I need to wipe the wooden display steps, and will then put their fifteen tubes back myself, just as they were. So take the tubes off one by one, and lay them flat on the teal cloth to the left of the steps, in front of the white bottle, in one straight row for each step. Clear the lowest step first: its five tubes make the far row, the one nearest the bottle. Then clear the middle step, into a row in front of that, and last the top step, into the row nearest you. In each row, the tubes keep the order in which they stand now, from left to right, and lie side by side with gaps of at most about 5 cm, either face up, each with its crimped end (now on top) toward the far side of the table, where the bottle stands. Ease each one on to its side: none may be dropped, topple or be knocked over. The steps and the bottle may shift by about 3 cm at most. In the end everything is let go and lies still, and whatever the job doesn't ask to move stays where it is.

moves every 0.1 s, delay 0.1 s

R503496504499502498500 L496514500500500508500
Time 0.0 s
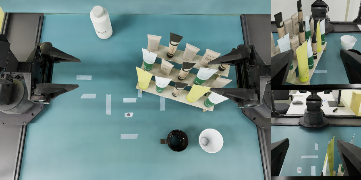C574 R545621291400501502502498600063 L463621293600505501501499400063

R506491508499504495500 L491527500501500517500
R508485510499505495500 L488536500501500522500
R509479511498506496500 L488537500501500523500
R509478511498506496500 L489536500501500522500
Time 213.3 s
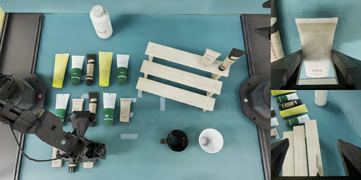C574 R564595314421550535541501591063 L456691240503598483600497500033

L494514502502499504490
L493514502502499504490
L495511501501499503490
L496507500
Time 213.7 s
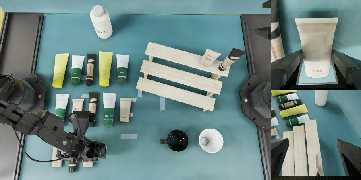C574 R564595314421550535541501591063 L454694241501599484600499500033

L498504500
hold
hold
hold
L500501500500500500518
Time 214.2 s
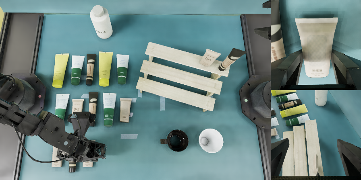C574 R564595314421550535541501591063 L454694241500599484600500500033

L500500500500500500518
L500500500500500500512
hold
hold
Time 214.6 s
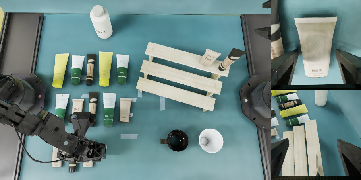C574 R564595314421550535541501591063 L454694241501599484600499500049

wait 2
L501493500
L504486498
L512469503504501499500
L520453508508502496500
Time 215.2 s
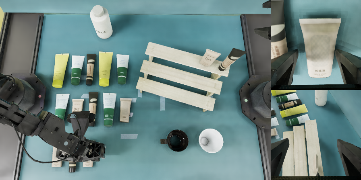C574 R564595314421550535541501591063 L453693241498599486600502500050

L529455515512504494500
L535464519513505493500
L536472519513504493500
L538476521513503493500
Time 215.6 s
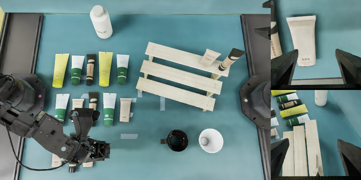C574 R564595314421550535541501591063 L462680247502600502600498495050

L539478523514503493500
L539479522514503494500
L540479523514503494505
L540480524515504494505
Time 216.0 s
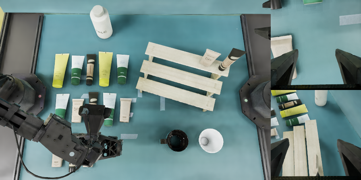C574 R564595314421550535541501591063 L472675253507598518599495490050

L539480523514504494500
L540479524514504494500
L541479525514504493500
L540479524514504493500
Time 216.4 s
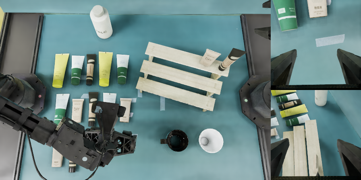C574 R564595314421550535541501591063 L485671261513592536598492484054

L540479525514504493500
L540478525515504494500
L539478525515504494500
L539477526515504493500
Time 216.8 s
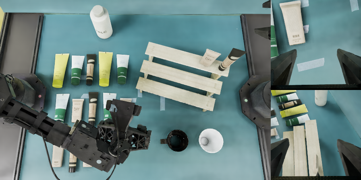C574 R564595314421550535541501591063 L495667268519585549597492478054

L540477526515504493500
L539477526514504493500
L539476526514504493500
L540476527515504493500
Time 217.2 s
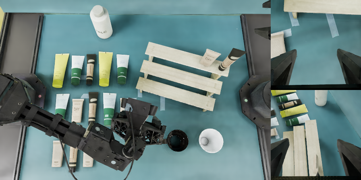C574 R564595314421550535541501591063 L507664275525574562595492471054

L539475527515504493500
L539475527515504493500
L539474527515504492500
L538474527515504492500
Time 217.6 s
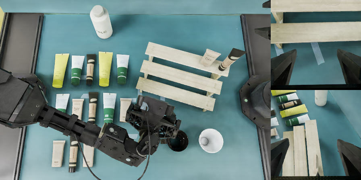C574 R564595314421550535541501591063 L518660283532561572593493465054

L538473527515504492500
L539474528515504493500
L538473528515504493500
L537473528515504492500
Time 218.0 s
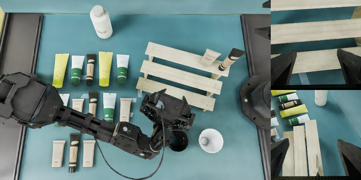C574 R564595314421550535541501591063 L530657290538546580591496459054

L538472529515504492500
L537473528515504492500
L532474527514504492500
L527476524513504493500
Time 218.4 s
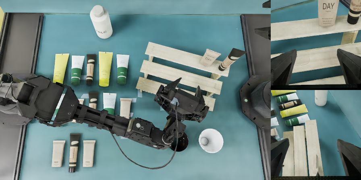C574 R564595314421550535541501591063 L542655298544530584589499454054

L522477520511503493500
L518476517509502494500
L515476514508502494500
L511476511506501495500
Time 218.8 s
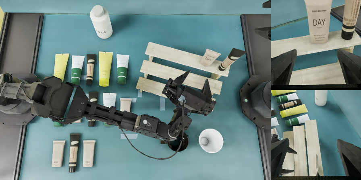C574 R564595314421550535541501591063 L548655303548518586587502451054

L508478512503501495500
L507479511502500496500
L507480513502500496500
L507481513501500496500
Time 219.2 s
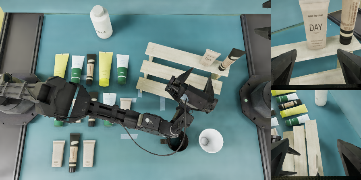C574 R564595314421550535541501591063 L551655305549516586586503450054

L506480514501500495500
L505480511501499496500
L504479508501500496500
L503479506501500496500
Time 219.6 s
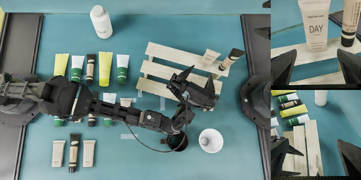C574 R564595314421550535541501591063 L552656308549515586586503450054

L502478505501500496500
L502478505501499496500
L502478505501499496500
L501481505501499496500
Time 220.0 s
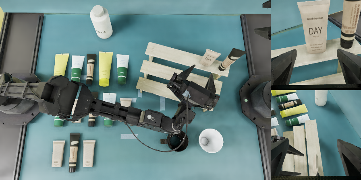C574 R564595314421550535541501591063 L552655308550515586586503450054

L501485504
L500488502
L500491500
L500493499
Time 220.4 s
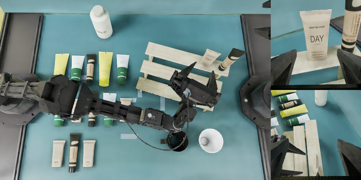C574 R564595314421550535541501591063 L553652309549513586587502450054

L500494499
L500495500
L500498499
hold
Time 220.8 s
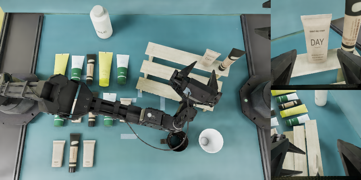C574 R564595314421550535541501591063 L553651309549512586587501450054

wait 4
L504504507
L507507514499498501500
L508511516
L507519516
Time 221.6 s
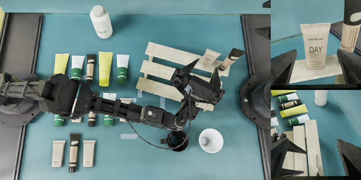C574 R564595314421550535541501591063 L554648311549512586587498451054

L507523513
L506521511
L505520508
L505519507
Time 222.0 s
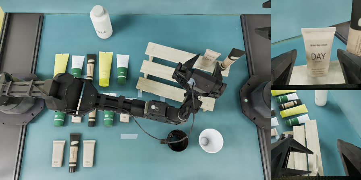C574 R564595314421550535541501591063 L556649315548512587588498452054

L506519507
L506519508
L505519508
L503518506
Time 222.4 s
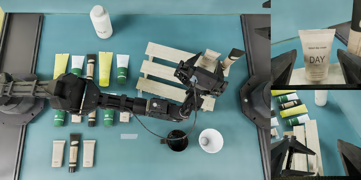C574 R564595314421550535541501591063 L557650317548512587588498452054

L502517503
L501516502
L501516501
L501517501
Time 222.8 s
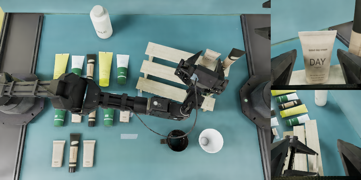C574 R564595314421550535541501591063 L558651318548512587588498452054

L501517501
L501513501
L500507501
L500503501
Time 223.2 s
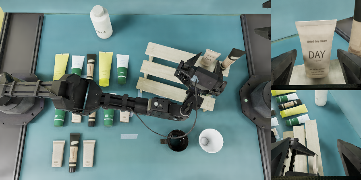C574 R564595314421550535541501591063 L558654318548513587588500452054

hold
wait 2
L500501500500500500469
L500501500500500500469
L500501500500500500481
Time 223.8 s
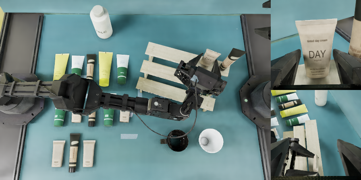C574 R564595314421550535541501591063 L558654319547513587588501452039

L500501500500500500489
L500501500500500500490
L500501500500500500490
L500501500500500500491
L499489498
L497477495
L497478495
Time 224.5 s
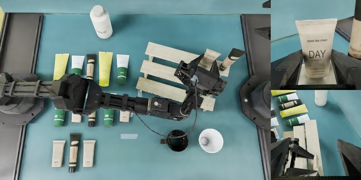C574 R564595314421550535541501591063 L558654319547514587588501452034

L498479495
L499480495
L499482495
L499481495
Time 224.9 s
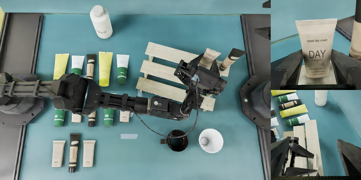C574 R564595314421550535541501591063 L558654319547514587588502452034

L499481495
L500484495
L500491496
L500497498
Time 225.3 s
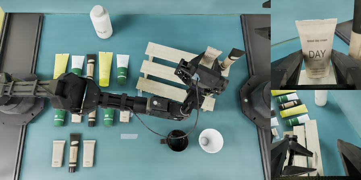C574 R564595314421550535541501591063 L557650318547514587588501452034

L500498500
hold
hold
hold
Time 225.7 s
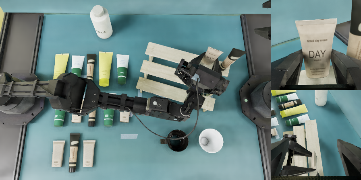C574 R564595314421550535541501591063 L557649317548513587588500452034

L490502490496499501490
L480503477492498502490
L482501477492498502490
L480505472490498503490
L475511473487497504490
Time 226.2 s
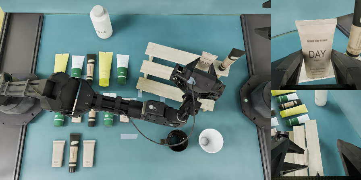C574 R564595314421550535541501591063 L552649312545521587589498454034

L474510477487497503490
L473511476487496504490
L471514474485496504490
L472515475486496504490
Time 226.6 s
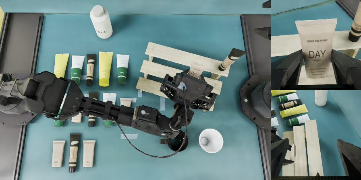C574 R564595314421550535541501591063 L543651303541537584591494458033

L472515475486497504490
L470517474486496505490
L472516477487496505490
L472516476486496505490
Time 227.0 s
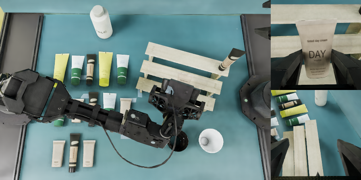C574 R564595314421550535541501591063 L532655294535554577593491464033

L470518474485497505490
L471517477487497505490
L471518476486496505490
L469520474486496506490
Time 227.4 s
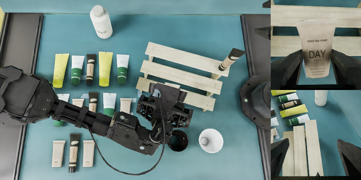C574 R564595314421550535541501591063 L524658287531566569594489469033

L472519476487497505490
L470520476486497505490
L469522475485496506490
L472520477487496506490
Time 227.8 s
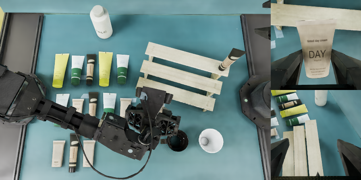C574 R564595314421550535541501591063 L514662278525578557596488475033

L471522476487496506490
L468523474486496506490
L471522476486497505490
L470522476486497506490
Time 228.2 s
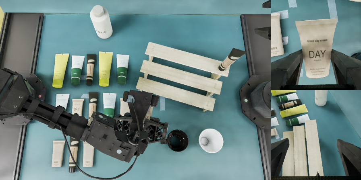C574 R564595314421550535541501591063 L505666270519588544597488481033

L468524475486496506490
L470523477487496506490
L470524475486497506490
L468526475485496506490
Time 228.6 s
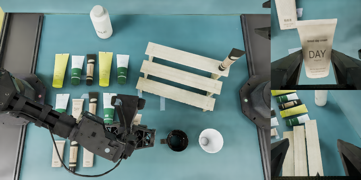C574 R564595314421550535541501591063 L494671261514595527599489487033

L470525477487496506490
L470526476487496507490
L468527475486496507490
L470526477487496507490
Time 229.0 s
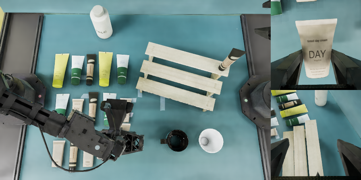C574 R564595314421550535541501591063 L485676253509599510599492492033

L470528477486496507490
L470529478486496507490
L472529481488496506490
L479523486492497505490
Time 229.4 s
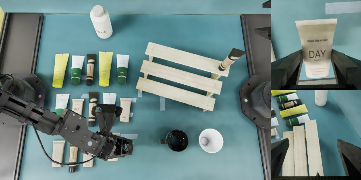C574 R564595314421550535541501591063 L477682247505600496600495497033

L484524490495498505490
L487525493496498505490
L489526495497499505490
L489526496498499505490
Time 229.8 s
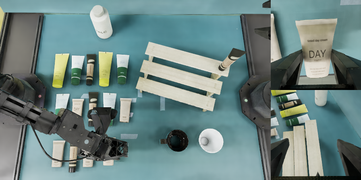C574 R564595314421550535541501591063 L474685243505599488600495499033

L489526498499499506490
L489526498499498506490
L489526498499498506490
L489526498499499505490
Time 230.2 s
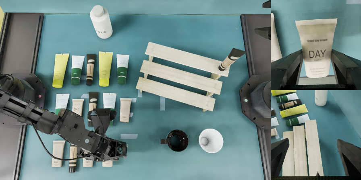C574 R564595314421550535541501591063 L473688242504599485600496500033

L489525499500499505490
L490523500500499505490
L491520501501499506490
L492518501501499506490
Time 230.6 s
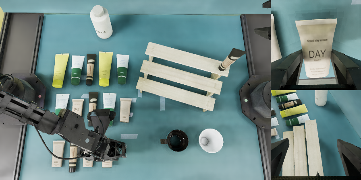C574 R564595314421550535541501591063 L472690241505598483600495500033

L492518501501499505490
L493517501501499505490
L492517501501499505490
L493513501501500504490
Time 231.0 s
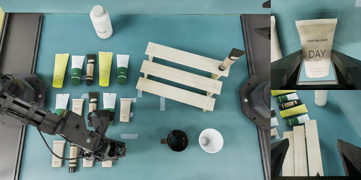C574 R564595314421550535541501591063 L471693242502599484600498501033

L496508501
L497504501
hold
hold
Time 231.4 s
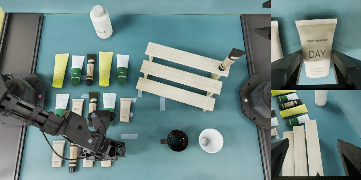C574 R564595314421550535541501591063 L470694242500599484600500500033

hold
L499500500500500500509
hold
L499499500500500500522
L500499500500500500521
L500499500500500500513
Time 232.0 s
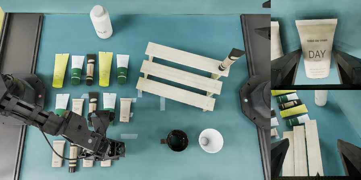C574 R564595314421550535541501591063 L470694242500599484600500501048

hold
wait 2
L501498499
L504491498
L506485498
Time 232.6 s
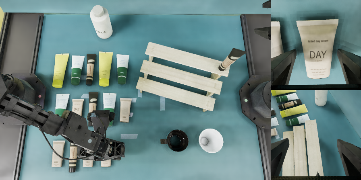C574 R564595314421550535541501591063 L470694242500599484600501500055

L512468502504501497500
L517454507508503495500
L529453515513505492500
L537459522517507490500
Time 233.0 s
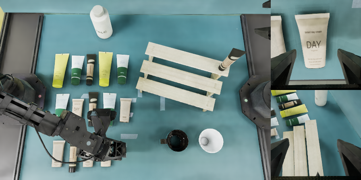C574 R564595314421550535541501591063 L472686244500600492600500498055

L541467524518506489500
L540473523517506490500
L533480519514505493500
L533481519514505493496
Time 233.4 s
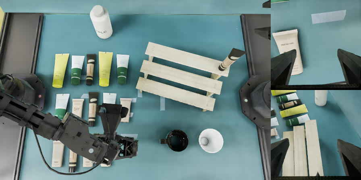C574 R564595314421550535541501591063 L485675252511598514599491488055

L535481521515505492500
L532482519513505493500
L533482521513505493500
L536481524515505492500
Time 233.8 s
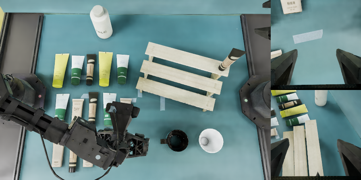C574 R564595314421550535541501591063 L493671257517595527597488480052

L534482523513504492500
L535480524514504492500
L537480525515505492500
L533481522514504493500
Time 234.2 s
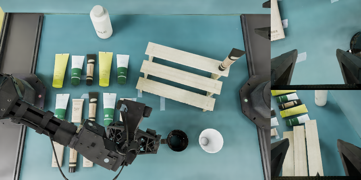C574 R564595314421550535541501591063 L503667264526587541595485472052

L534481524514504492495
L536479525515505492495
L533480523513505492500
L534480524514505492500
